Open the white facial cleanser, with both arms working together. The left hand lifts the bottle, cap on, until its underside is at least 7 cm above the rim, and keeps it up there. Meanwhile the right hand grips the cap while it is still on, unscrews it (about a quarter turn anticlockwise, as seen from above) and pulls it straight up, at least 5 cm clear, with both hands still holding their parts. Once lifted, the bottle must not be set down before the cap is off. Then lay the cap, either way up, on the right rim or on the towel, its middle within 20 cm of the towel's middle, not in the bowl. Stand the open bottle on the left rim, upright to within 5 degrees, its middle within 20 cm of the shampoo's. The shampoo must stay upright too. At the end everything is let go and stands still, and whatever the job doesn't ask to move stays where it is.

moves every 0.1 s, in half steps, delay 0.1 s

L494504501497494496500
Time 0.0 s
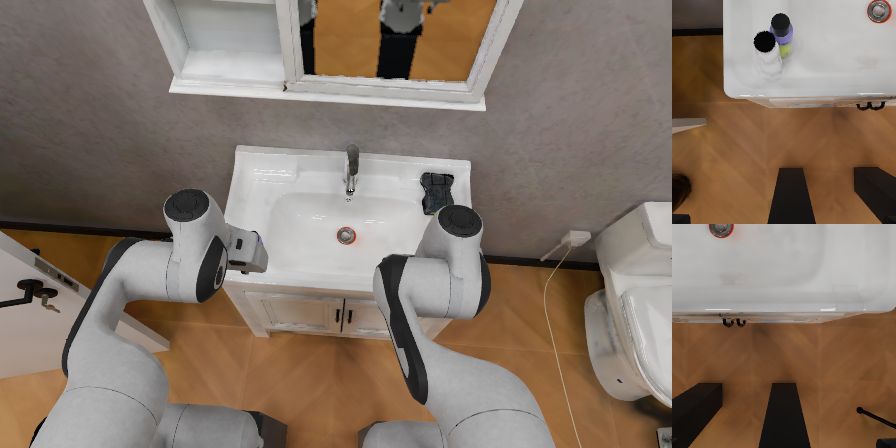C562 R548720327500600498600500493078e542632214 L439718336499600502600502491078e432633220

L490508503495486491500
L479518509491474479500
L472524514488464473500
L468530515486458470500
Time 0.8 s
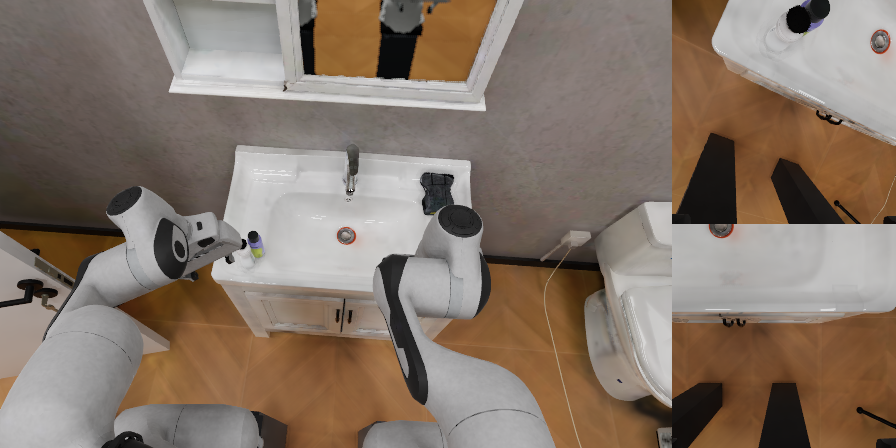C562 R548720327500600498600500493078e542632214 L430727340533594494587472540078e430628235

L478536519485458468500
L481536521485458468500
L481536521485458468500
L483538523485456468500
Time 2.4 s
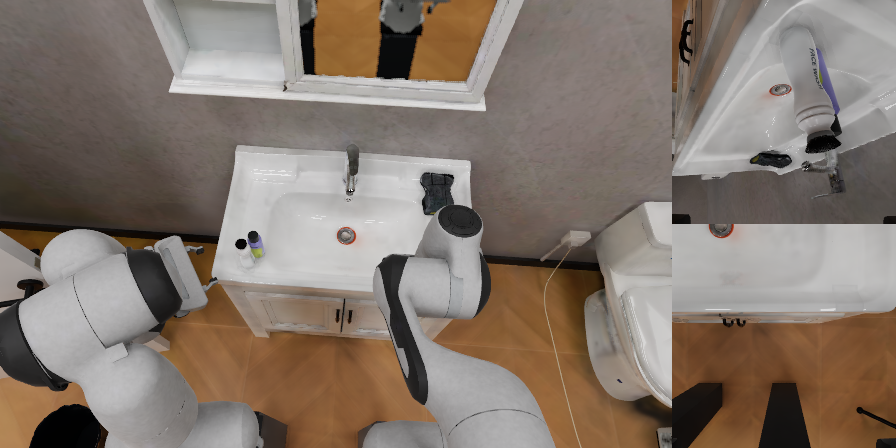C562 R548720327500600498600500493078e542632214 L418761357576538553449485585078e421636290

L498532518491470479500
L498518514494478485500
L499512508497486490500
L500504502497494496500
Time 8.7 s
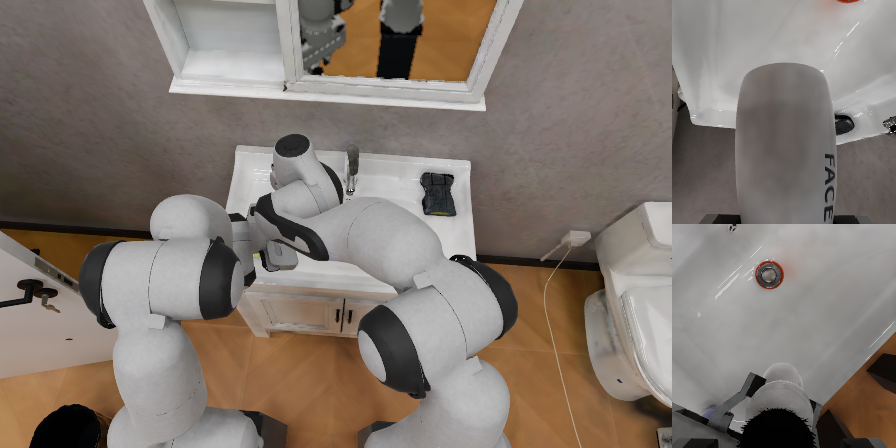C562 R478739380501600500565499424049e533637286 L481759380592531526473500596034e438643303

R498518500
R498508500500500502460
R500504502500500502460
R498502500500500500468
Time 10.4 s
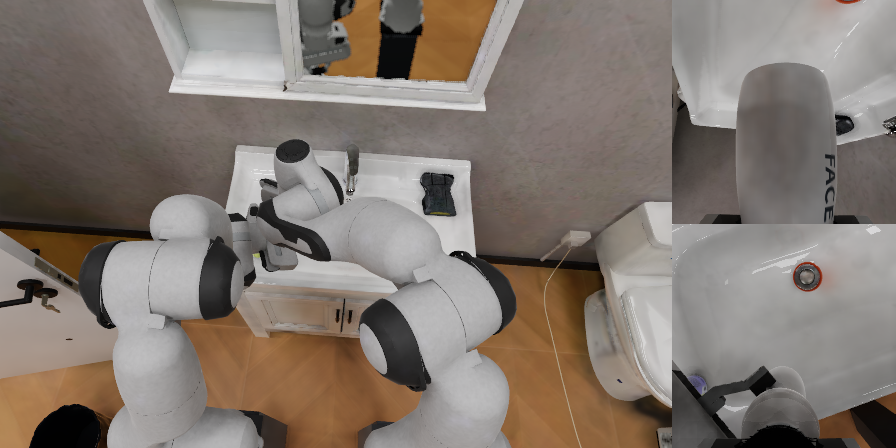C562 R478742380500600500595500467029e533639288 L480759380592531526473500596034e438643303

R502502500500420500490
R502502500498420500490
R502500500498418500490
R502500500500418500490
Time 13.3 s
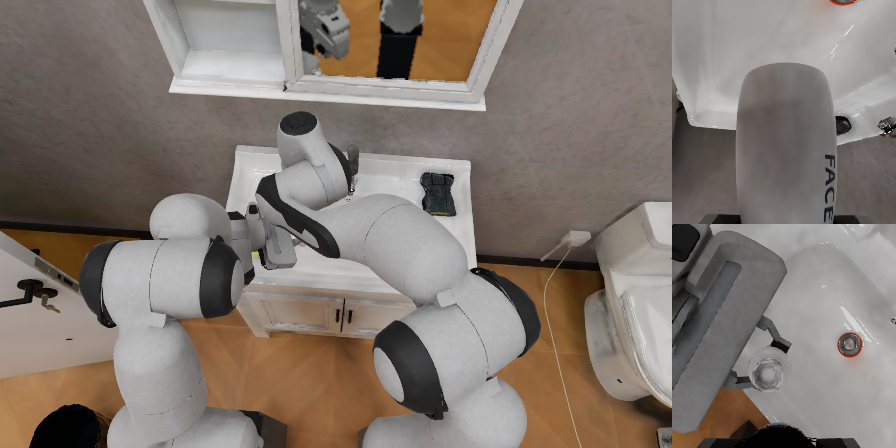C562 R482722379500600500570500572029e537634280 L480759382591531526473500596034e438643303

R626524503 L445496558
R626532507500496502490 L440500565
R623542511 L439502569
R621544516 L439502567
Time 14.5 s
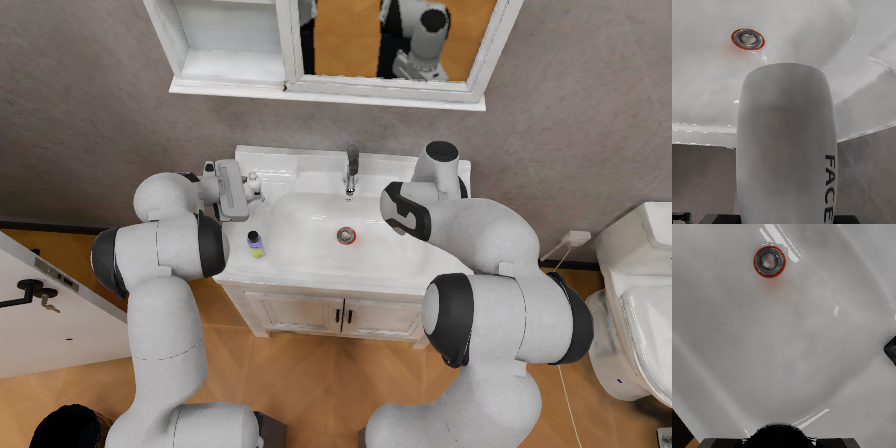C562 R558755389499600500566501575029e557640289 L443767421591531526473500596034e425669325

R585598533502498500490 L474552530
R581602531 L481550523
R568608527500496498490 L490548514
R560610526 L491546511
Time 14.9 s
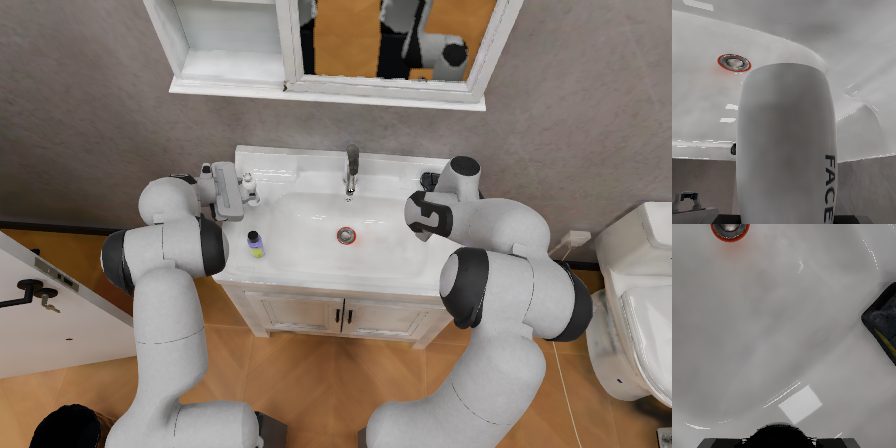C562 R576776394499600500565501576029e566653302 L438779426591531526473500596034e421682330

R541600523 L495540507
R533592520502498500490 L495536507
R520576513 L497528505
R514568510502496498490 L497524505
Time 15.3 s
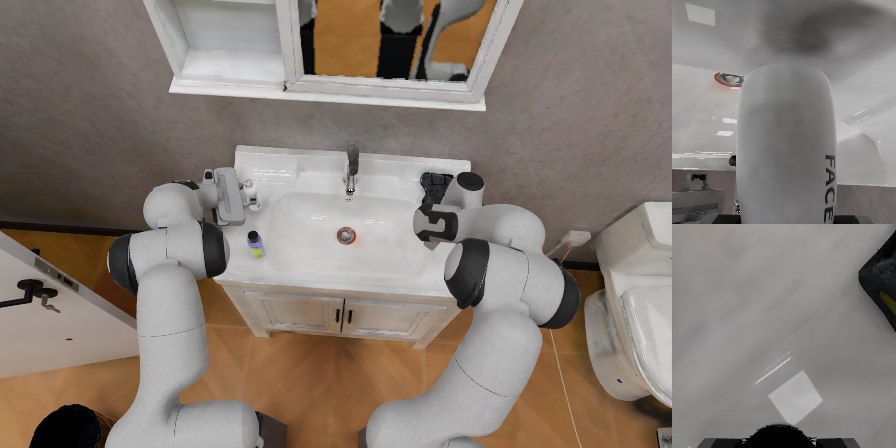C562 R584794397499600500565501576029e572667310 L437787427592531525473501596034e420689332

R507550505 L498518502
R503538504 L499514504
R503522504 L499510504
R503516504 L498508502
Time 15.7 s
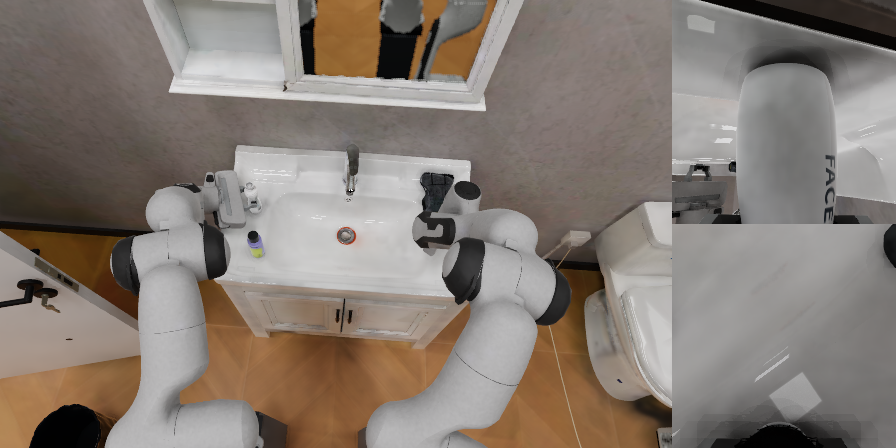C562 R585806398499600500563501577029e574675314 L437792427592531525473501596034e419693332

R500508502
R500506502
hold
hold
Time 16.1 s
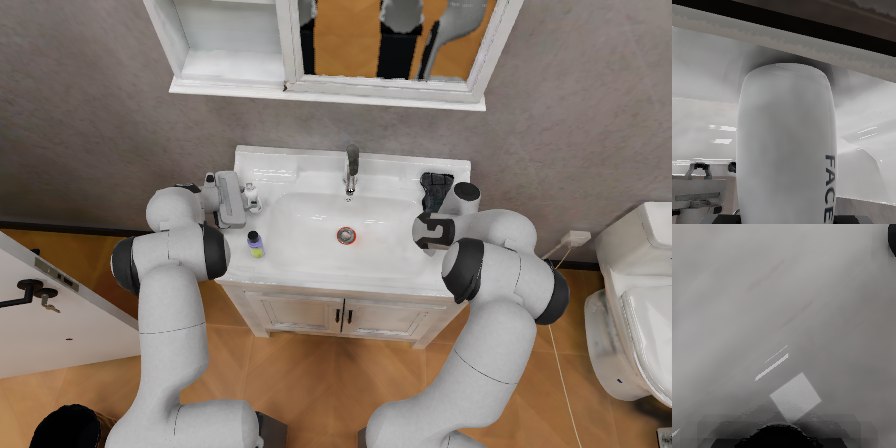C562 R586807398499600500563500577029e574676315 L437792427592531525473501596034e419694333

hold
hold
hold
hold
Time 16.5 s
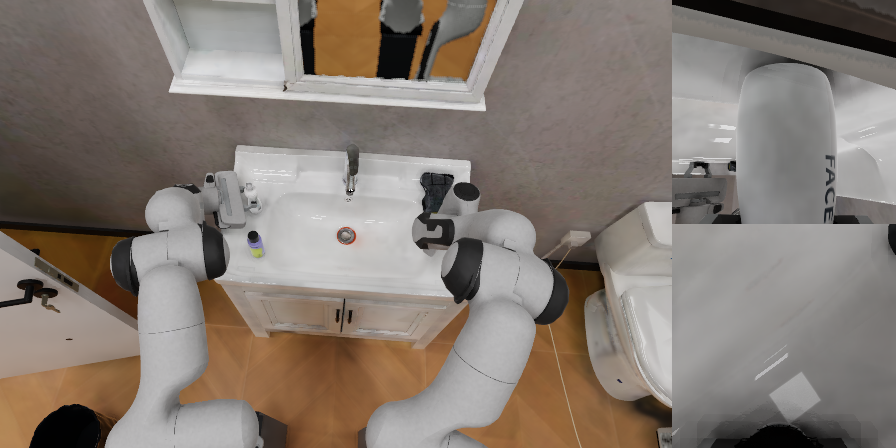C562 R586808398500600500563500578029e574677315 L437792427592530526473501596034e419694332

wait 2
R498500500500500500529 L500502500500500502535
R498500500500500500529 L500502500500500502535
R500500500500500500528 L500502500500500500534
R500500500500500500508 L502496500500500498513
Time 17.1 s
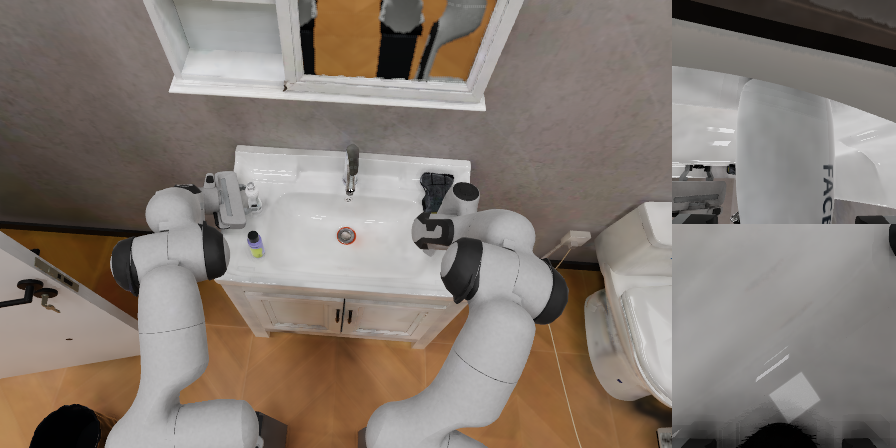C562 R585808398500600500563500578051e573677315 L436793427591531526473500596056e419694333

L498496502
hold
hold
hold
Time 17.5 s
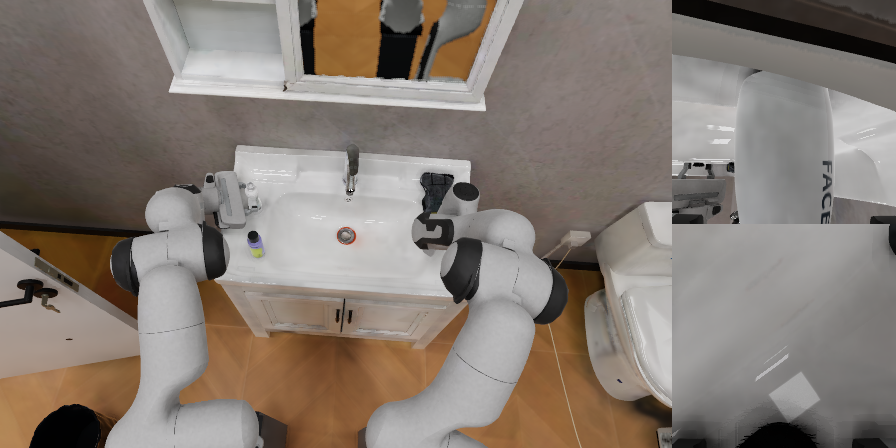C562 R585808398500600500563500578059e573676315 L436793428592531526473500596068e418694332

hold
R500490500 L492496497
R500480500 L483492494
R499452496 L458480486
R497432492 L441472482
R492408489 L424452476
R490396485 L420440475
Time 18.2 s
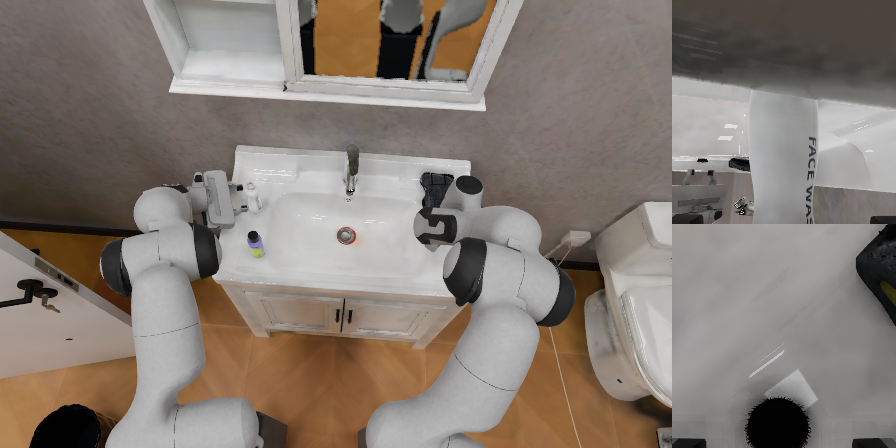C562 R585797399500600501563499577059e572669312 L427788425592531526472500596068e415690331

R487402482 L430434477
R489414479 L443438480
R492448483 L468460486
R494468489 L481474493
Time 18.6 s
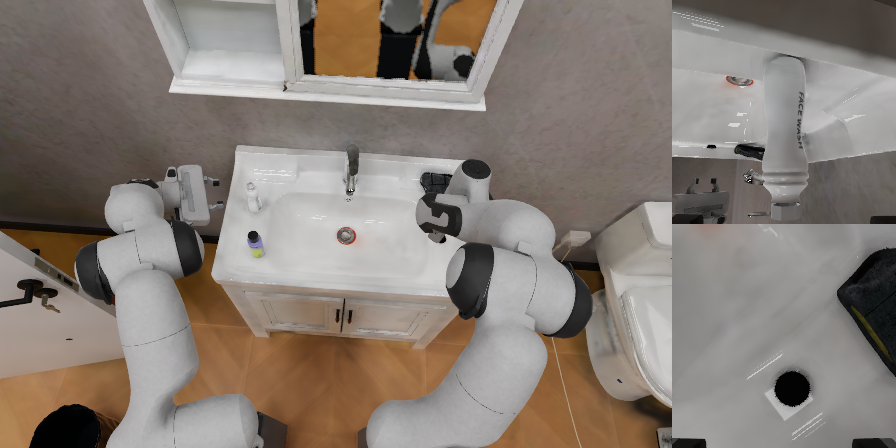C562 R584779396500600501563499577059e570657304 L414776421592530526473500596068e410683327

R497488494 L495490497
R497496496
R497498496
R497498496
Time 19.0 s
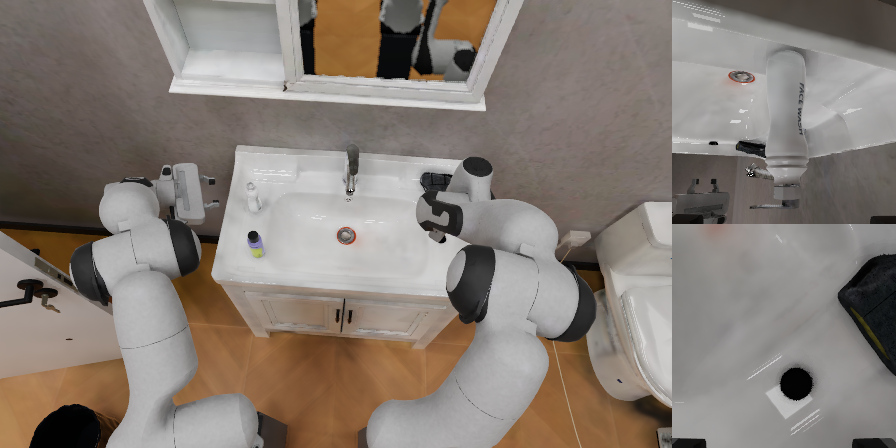C562 R583775395500600501563499577059e569654302 L411773420592530526473500596068e409681326

hold
hold
hold
hold
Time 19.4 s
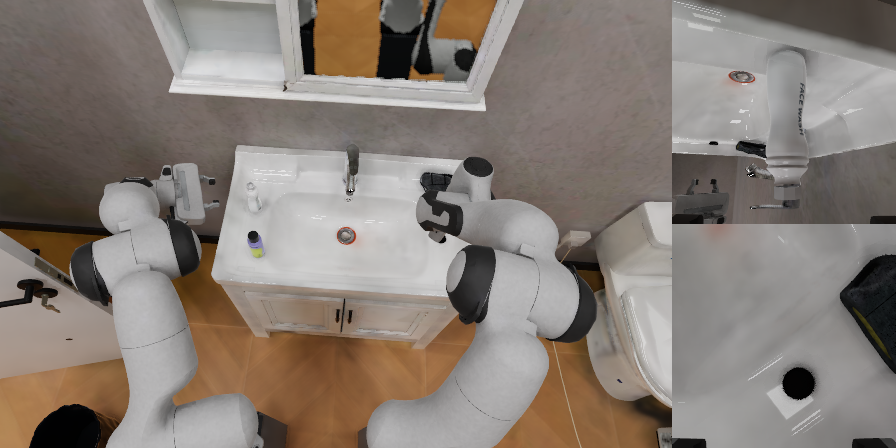C562 R583775395500600500563500578059e569654302 L412773420592531526473500596068e409681326

hold
hold
hold
hold
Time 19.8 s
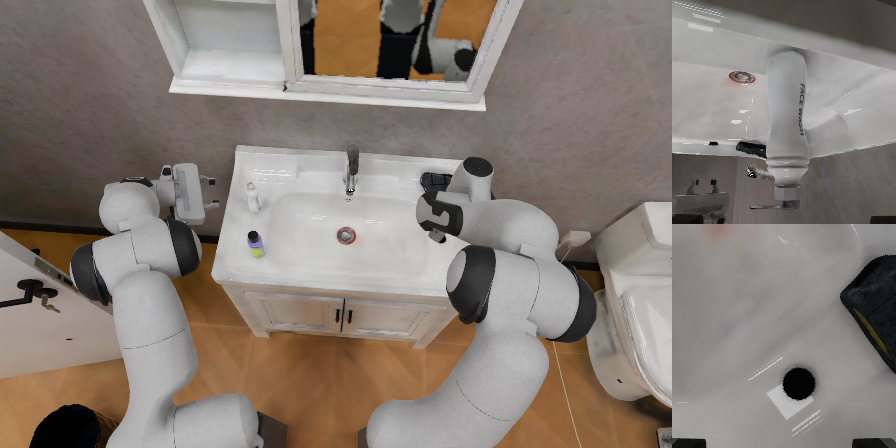C562 R583775395500600500563500578059e569654302 L412773420592531526473500596068e409681326

hold
hold
hold
hold
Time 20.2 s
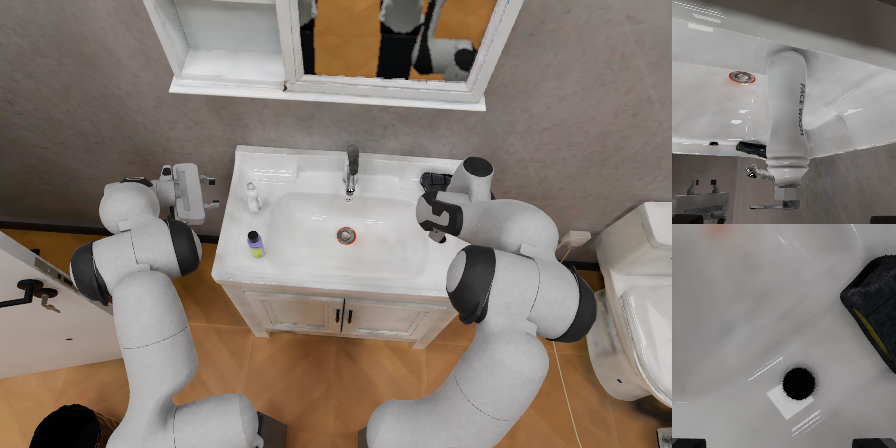C562 R583775395500600500563500578059e569654302 L412773420592531526473500596068e409681326

hold
hold
hold
hold
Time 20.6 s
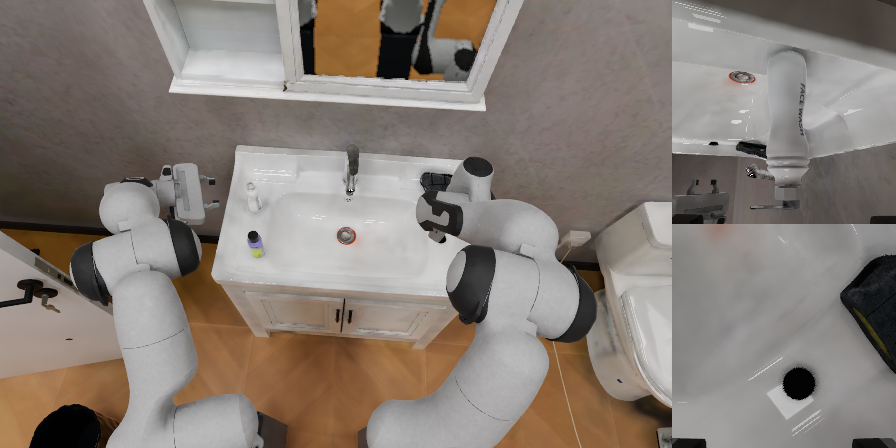C562 R583775395500600500563500578059e569654302 L412773420592531526473500596068e409681326

done
